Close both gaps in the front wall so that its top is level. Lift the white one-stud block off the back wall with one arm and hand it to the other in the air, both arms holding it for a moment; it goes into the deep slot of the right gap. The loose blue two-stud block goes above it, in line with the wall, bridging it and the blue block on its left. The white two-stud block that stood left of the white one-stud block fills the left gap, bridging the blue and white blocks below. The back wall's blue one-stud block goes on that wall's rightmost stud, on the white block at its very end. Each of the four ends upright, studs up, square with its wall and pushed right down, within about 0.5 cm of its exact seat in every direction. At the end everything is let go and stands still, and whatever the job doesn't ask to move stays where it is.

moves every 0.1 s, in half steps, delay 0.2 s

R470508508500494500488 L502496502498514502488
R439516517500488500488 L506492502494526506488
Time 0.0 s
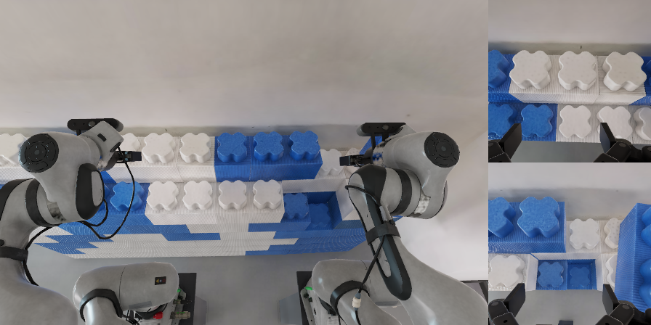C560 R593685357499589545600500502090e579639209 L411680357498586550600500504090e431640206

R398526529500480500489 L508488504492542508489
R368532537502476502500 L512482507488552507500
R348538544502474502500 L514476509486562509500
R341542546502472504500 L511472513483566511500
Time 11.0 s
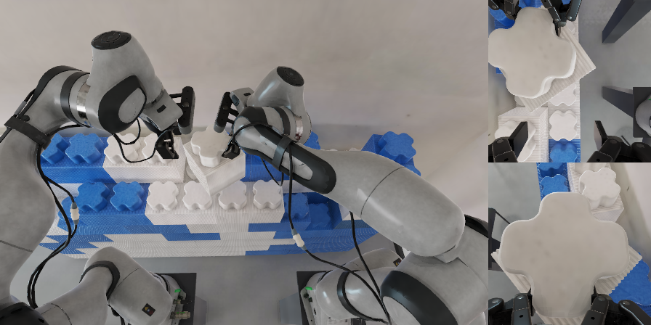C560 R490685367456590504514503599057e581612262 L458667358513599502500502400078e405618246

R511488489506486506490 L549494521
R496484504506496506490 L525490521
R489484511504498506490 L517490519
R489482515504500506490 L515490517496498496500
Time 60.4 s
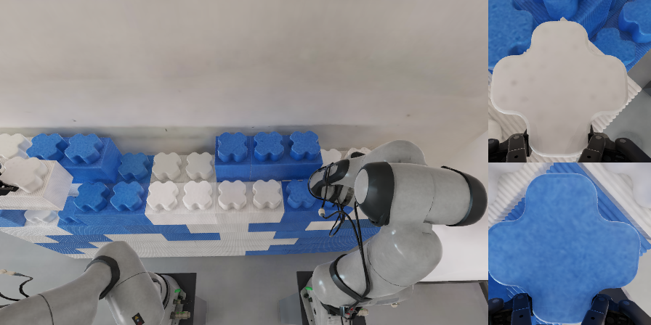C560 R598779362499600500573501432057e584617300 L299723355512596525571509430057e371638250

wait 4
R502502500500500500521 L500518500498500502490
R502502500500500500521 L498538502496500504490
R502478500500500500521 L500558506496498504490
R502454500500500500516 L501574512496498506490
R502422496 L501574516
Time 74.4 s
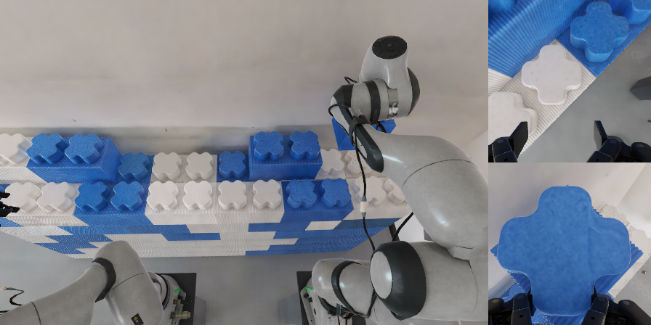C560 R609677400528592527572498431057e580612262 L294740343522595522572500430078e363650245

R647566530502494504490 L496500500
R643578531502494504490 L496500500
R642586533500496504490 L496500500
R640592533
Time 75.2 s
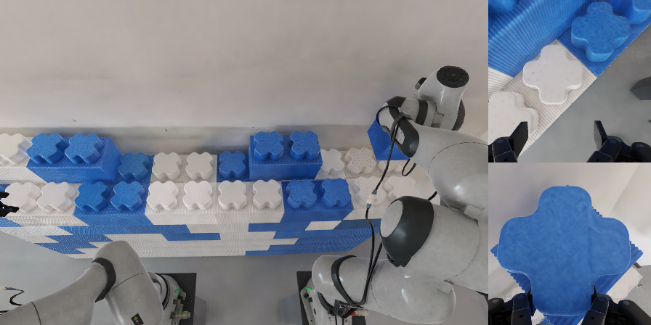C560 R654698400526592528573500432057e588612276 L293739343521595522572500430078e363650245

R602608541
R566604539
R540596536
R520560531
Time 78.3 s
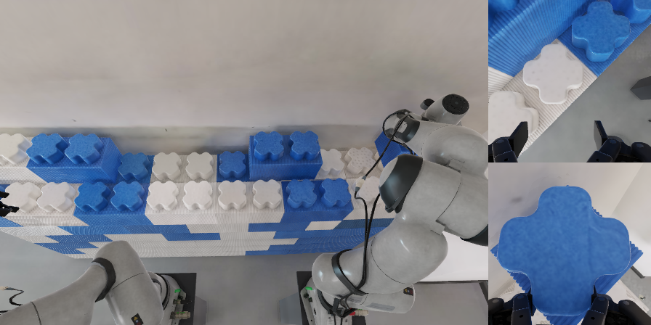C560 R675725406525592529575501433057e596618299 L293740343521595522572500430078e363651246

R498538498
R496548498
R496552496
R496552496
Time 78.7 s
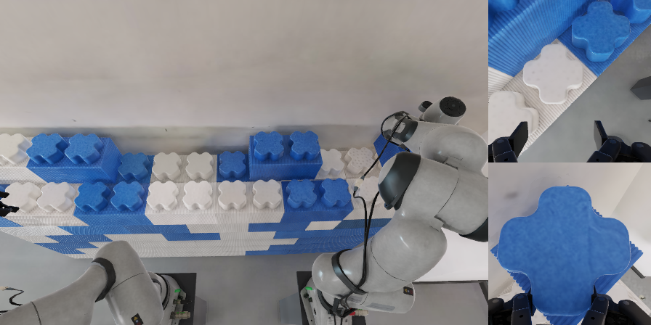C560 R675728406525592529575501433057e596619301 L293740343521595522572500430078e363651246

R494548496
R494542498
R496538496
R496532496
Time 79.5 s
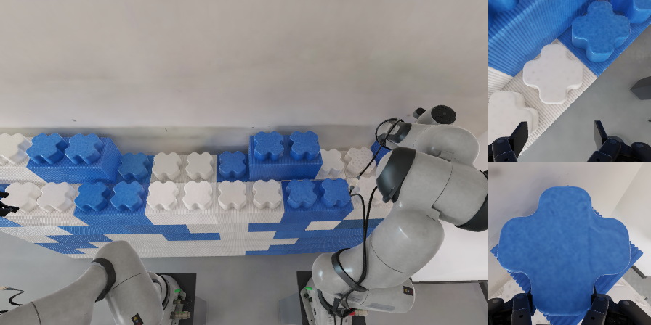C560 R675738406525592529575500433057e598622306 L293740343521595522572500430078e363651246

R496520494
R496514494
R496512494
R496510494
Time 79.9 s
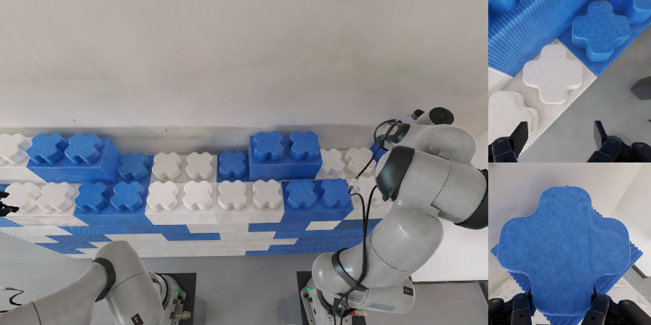C560 R675740406525592529575500433057e598622307 L293740343521595522572500430078e363651246

R496506496
R496504496
R496504496
R496504496
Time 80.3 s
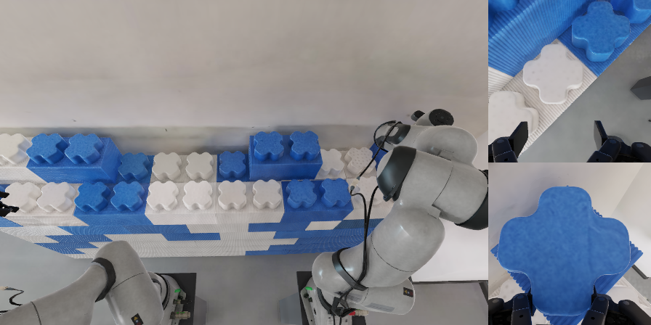C560 R675741406525592530575501434057e599622307 L293740343521595522572500430078e363651246

R496504498
R496504498
R496504498
R496504498
R496504498
R496504498
R496504498
R496502498500500500522
R496502498500500500521
R496502498500500500521
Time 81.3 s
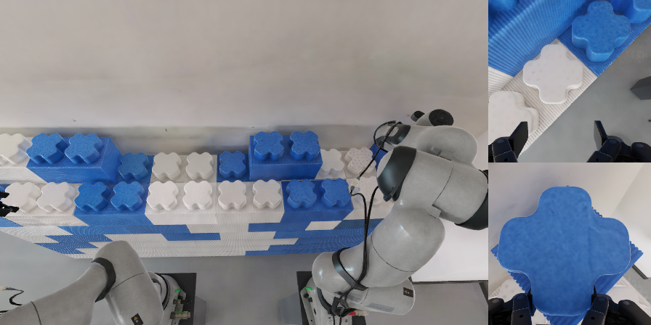C560 R675741406525592530575501434057e599622307 L293740343521595522572500430078e362651246

R498500498500500500516
R506492504
R510486507
R510486507
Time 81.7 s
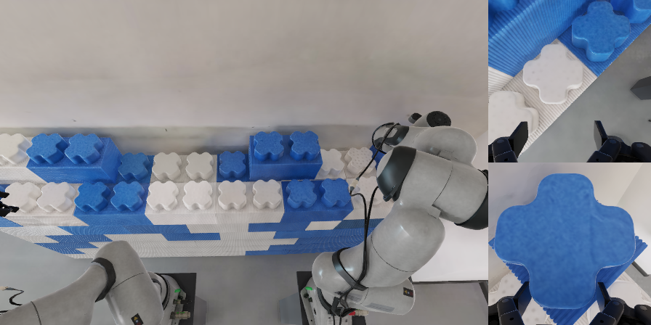C560 R673743405524593529575501434078e598622307 L293740343521595522572500430078e362651246

R508488504
R508490504
R506492502
R506496502
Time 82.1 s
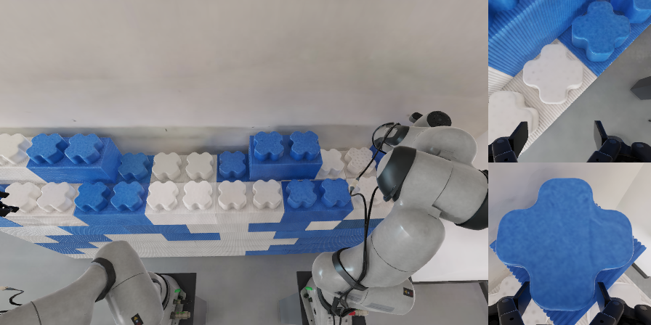C560 R674742405525592530575501434078e598622306 L293740343521595522572500430078e362651246

hold
R496480494
R489458485
R481434477
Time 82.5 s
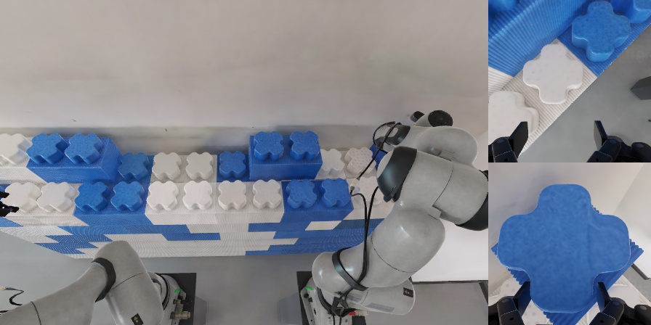C560 R675741406525592530575501434078e598622306 L293740343521595522572500430078e362651246

R472416466
R470394452
R469380438
R474372429
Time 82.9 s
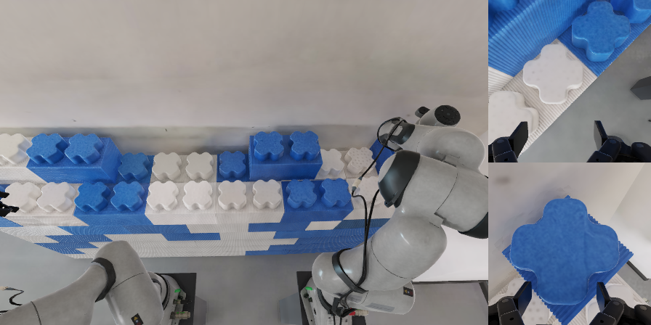C560 R674731405525592531575502434078e597619300 L293740343521595522572500430078e362651246

R478368423
R480388429
R483410437
R486454455
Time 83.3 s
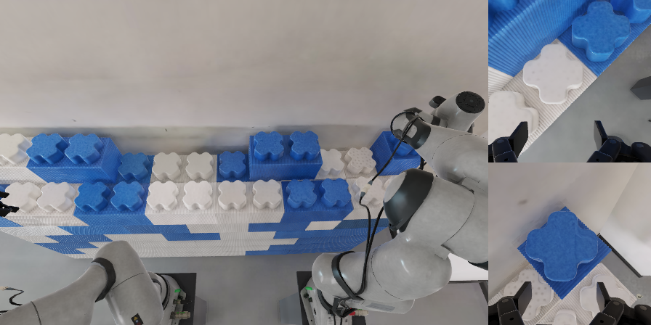C560 R673711398525592531575502434078e593614286 L293740343521595522572500430078e362651246

R490488469494502498500
R493510480494502498500
R495518486492502498500
R497516488494502496500
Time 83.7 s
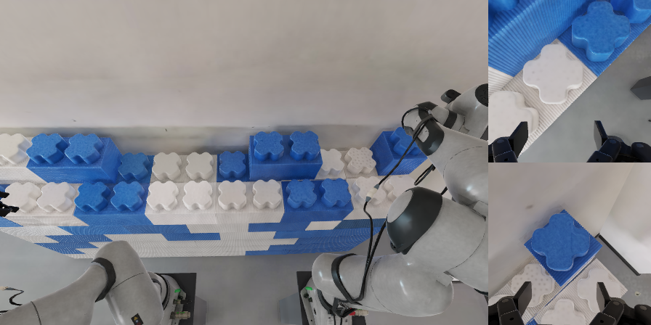C560 R672700393524592532575503435078e590612277 L293740343521595522572500430078e362651246

R499512490494502496500
R496508492
R496504496
hold
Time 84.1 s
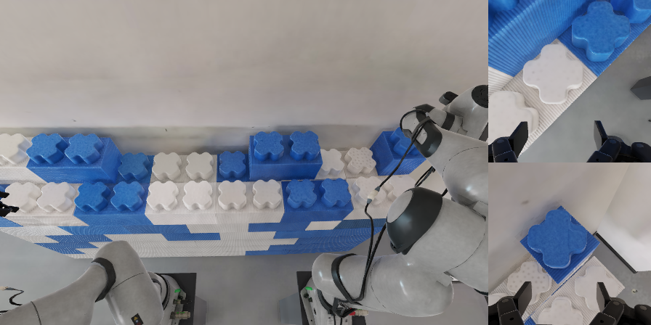C560 R672702392525592530575501434078e590612276 L293740343521595522572500430078e362651246

hold
hold
hold
hold
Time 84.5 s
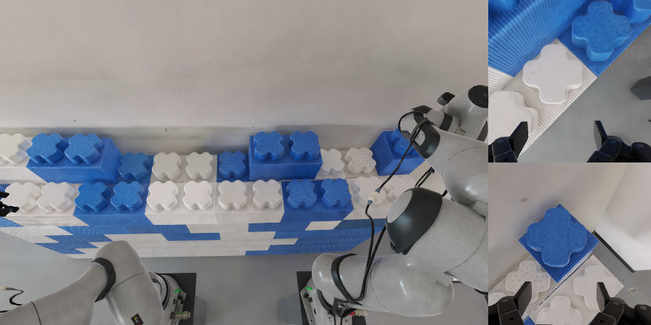C560 R671703391525592529575500434078e590612276 L293740343521595522572500430078e362651246

hold
hold
hold
hold
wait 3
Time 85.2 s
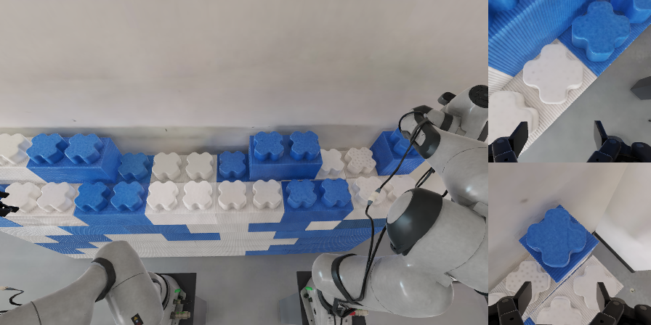C560 R671702391526592529575500434078e590612276 L293740343521595522572500430078e362651246

hold
hold
hold
hold
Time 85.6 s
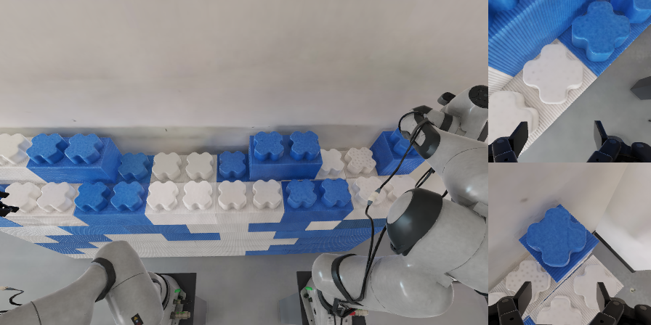C560 R671702391525592529575500434078e590612276 L293740343521595522572500430078e362651246

done
